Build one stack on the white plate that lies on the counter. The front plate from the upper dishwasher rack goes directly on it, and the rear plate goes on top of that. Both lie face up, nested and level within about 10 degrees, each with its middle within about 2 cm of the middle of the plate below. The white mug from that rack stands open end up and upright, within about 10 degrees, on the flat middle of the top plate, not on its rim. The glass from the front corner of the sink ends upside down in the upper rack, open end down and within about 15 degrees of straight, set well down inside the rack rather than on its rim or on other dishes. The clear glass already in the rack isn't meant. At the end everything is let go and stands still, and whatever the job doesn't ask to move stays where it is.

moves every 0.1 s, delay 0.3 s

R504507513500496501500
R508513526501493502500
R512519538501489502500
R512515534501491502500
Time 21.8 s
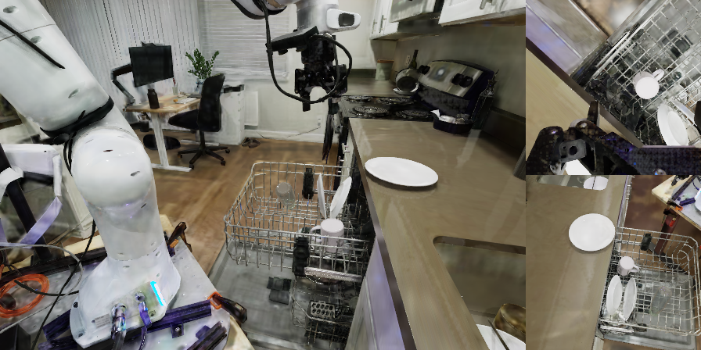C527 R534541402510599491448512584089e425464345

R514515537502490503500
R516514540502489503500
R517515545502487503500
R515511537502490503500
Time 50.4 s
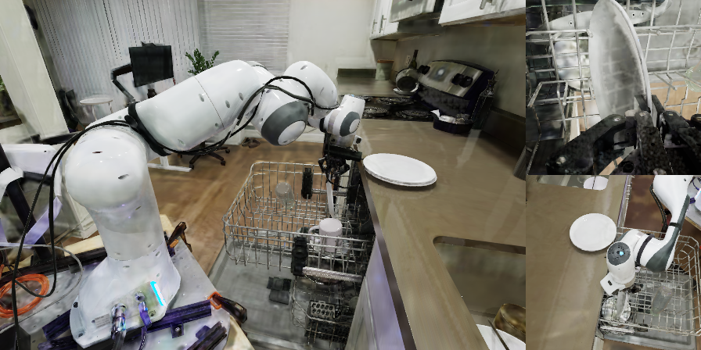C527 R568629480485599503404485524009e500529391

R509501496
R509501496
R509501496
R503485498
R496469499
R489447501
R482427502
R475412499499500496492
R478427493497501496493
R473429486496502496493
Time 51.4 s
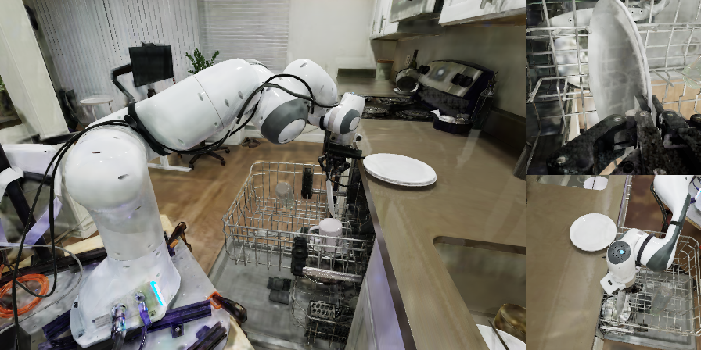C527 R567624482485599505404485523007e499526391

R468435477494502490493
R464435470493502485493
R460432462492503478493
R468448463493503480493
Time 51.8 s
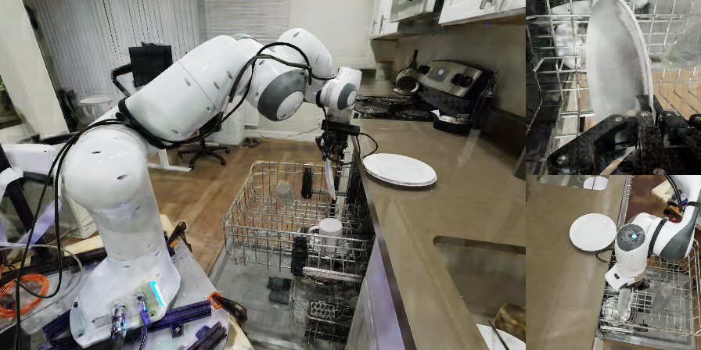C527 R563603484489599505403489521007e495511388

R467449457492503477493
R467449452492502474493
R467444449492502471493
R468441445492502469493
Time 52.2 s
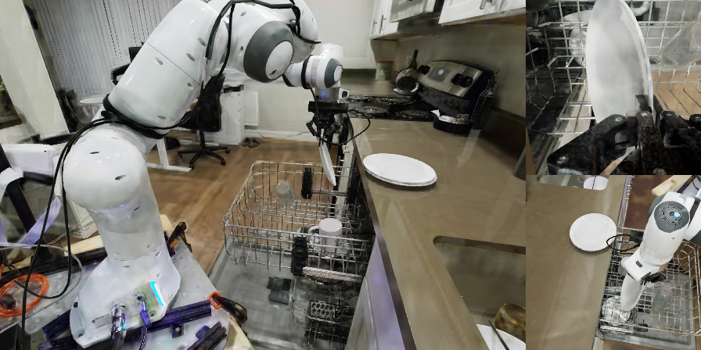C527 R555587481504600501402504521007e485494383

R476455452494503475493
R478456452495503475493
R489463451495503474493
R498465448495502471493
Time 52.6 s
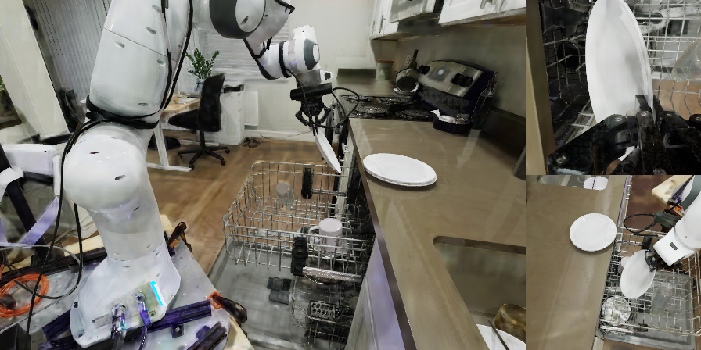C527 R547572474527596494406527520007e471479377

R510472446495502471493
R518479445496501473493
R515485454498501479493
R519493458499500482493
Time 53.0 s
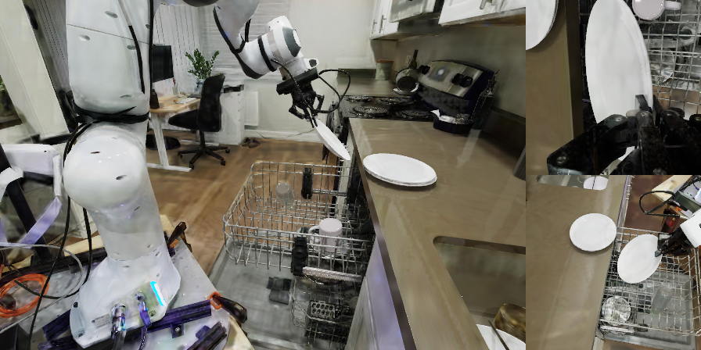C527 R547564464547587488414549518007e459471373

R524497461499500483493
R529500460499500483493
R521500467499500487493
R522501468500500487493
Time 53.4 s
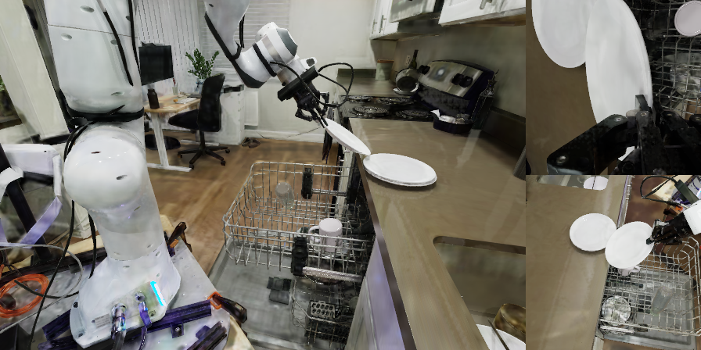C527 R555562454561577485424563516007e454469370

R524502470500499486493
R529504468500499485493
R522504473500499488493
R524506473500499489493
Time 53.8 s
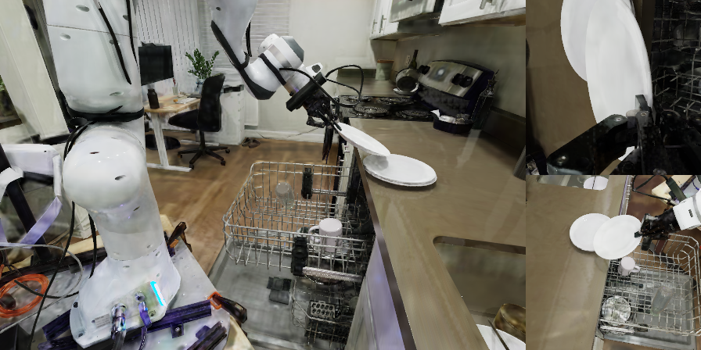C527 R564563445570569482432572514007e456469369

R525506473500499488493
R529506471500498487493
R521505476500498489493
R518510477501498492493
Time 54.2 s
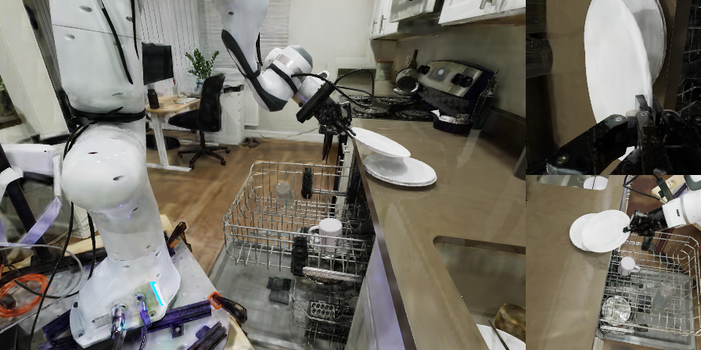C527 R574566438577560480441580512007e459470368

R515513480501498493493
R513514482502498493493
R509511486502498495493
R505511489502498497493
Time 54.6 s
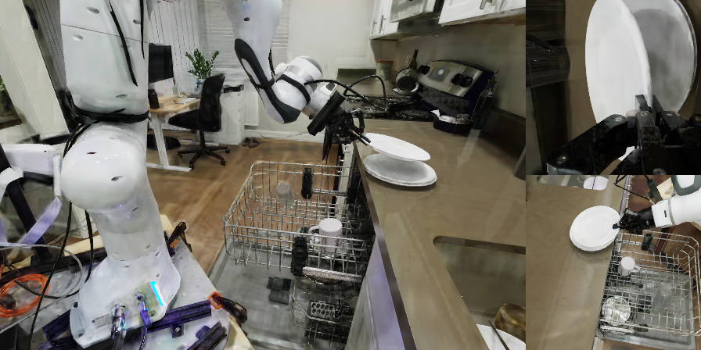C527 R583569431582553479448585510007e464472369

R502509492502498497493
R501507494503498498493
R501506495503498498493
R501504495503498498493
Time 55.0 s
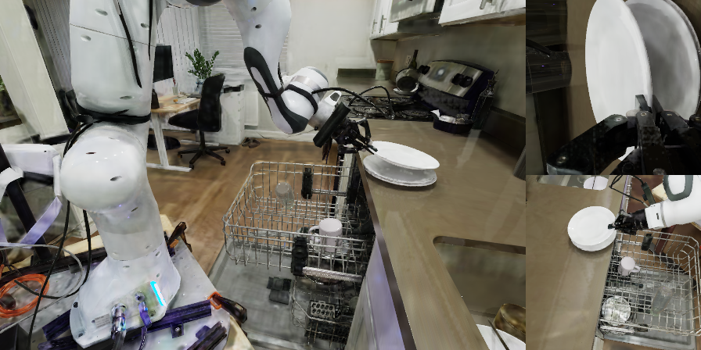C527 R586575427584550479450586509007e467474369

R501504495503498498493
R501503495503498498493
R500504495502498498493
R500502496502498498493
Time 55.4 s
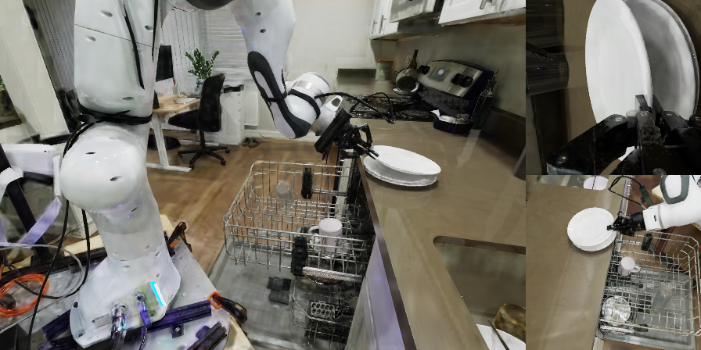C527 R587578426584550479451587510007e469475369

R499500497503498499493
R498497498503498499493
R497497498503498499493
R496498498502498499493
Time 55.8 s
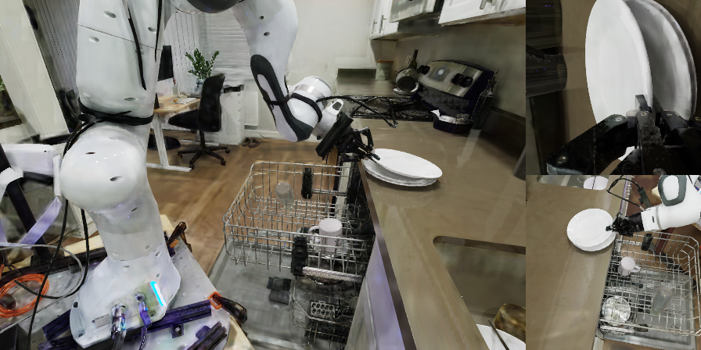C527 R588580425584550479451587509007e470476370

R496498498502498499493
R496498497
R495498496
R495498496
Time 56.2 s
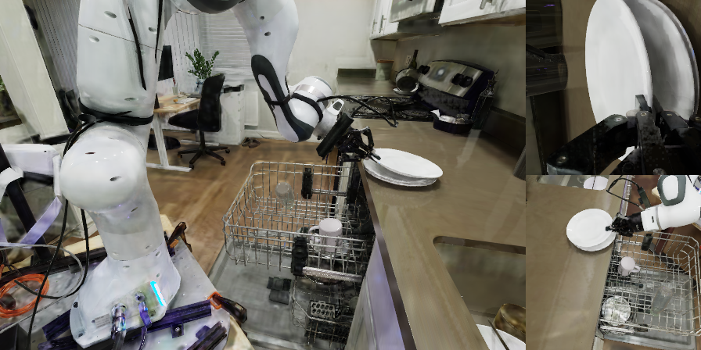C527 R589580425585549480452587510007e471476369

R494497496
R494497497
R496497497
R498497498
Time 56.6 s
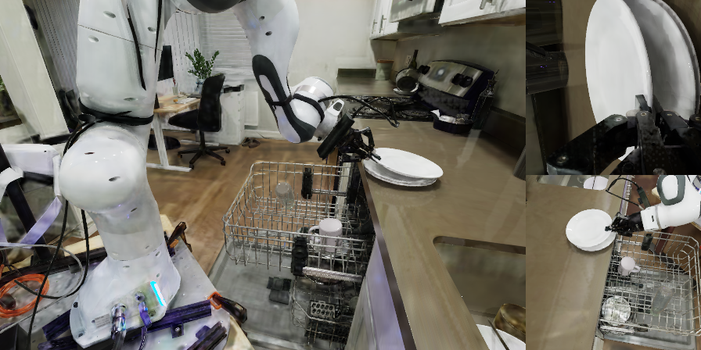C527 R588580425585549481452587510007e470475369

R500497499
R501498500
hold
hold
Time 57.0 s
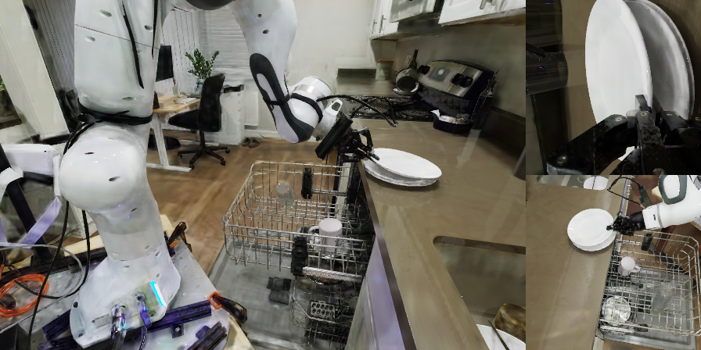C527 R587579424585549481452587510007e469475369

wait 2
R500504501
R500506502
R500508502
R500511502
R500513502
R501513503
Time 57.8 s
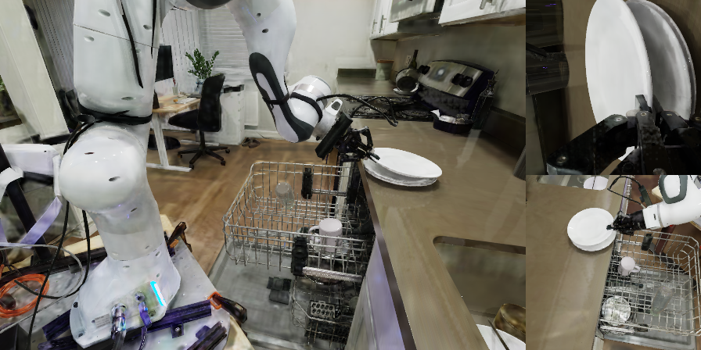C527 R587579424585549481452587510007e469475369

R501514503
R501516503
R501517502
R501520502
